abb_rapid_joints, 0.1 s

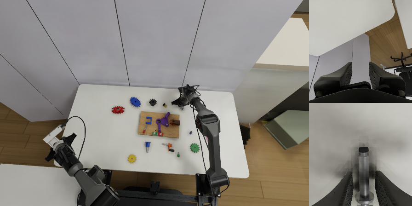R joints 18 140 -112 -3 57 1, 501 -180 19, 14 3 -99, 24 -97 1, 27. L joints 53 46 -30 2 36 -2, 147 488 207, 42 54 -73, -79 62 1, 32. Camera -95 6 1091, 49 0 -87, 3 -100 1
T_ROB_R: MoveAbsJ [17.7,140.1,-112.2,-3.1,56.7,0.7], vmax, fine, tool0;
T_ROB_R: g_MoveTo 26.6;
T_ROB_L: MoveAbsJ [52.7,45.7,-29.7,2.0,35.5,-2.4], vmax, fine, tool0;
T_ROB_L: g_MoveTo 31.7;

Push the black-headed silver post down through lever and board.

T_ROB_R: MoveAbsJ [17.9,140.7,-111.5,-4.1,56.1,1.1], vmax, fine, tool0;
T_ROB_R: g_MoveTo 26.8;
T_ROB_L: g_MoveTo 31.9;
